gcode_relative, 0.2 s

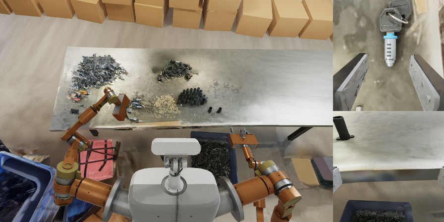R 427 -470 43, 93 -3 -37, -3 -100 0, 84. L 526 269 47, -4 -29 -96, -99 17 0, 32. Camera -130 46 1284, 49 -3 -87, -1 -100 2

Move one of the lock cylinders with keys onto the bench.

T2 G91 G1 X-0.3 Y-1.0 Z-4.8 A0.0 B-0.1 C0.3 S32.3
